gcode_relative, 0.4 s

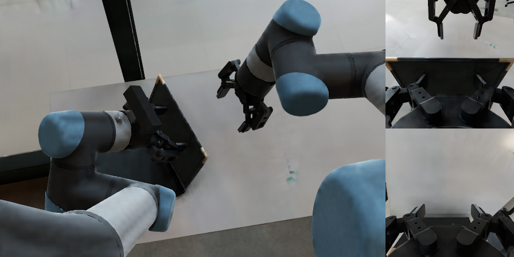R 503 -95 111, -12 36 -93, -95 -30 0, 85. L 485 37 123, 21 -67 -71, -95 -30 0, 85. Camera 100 70 1029, 38 -8 -92, -19 -98 0

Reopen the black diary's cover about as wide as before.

T1 G91 G1 X2.0 Y-14.1 Z8.6
T2 G91 G1 X3.8 Y-12.5 Z-9.2
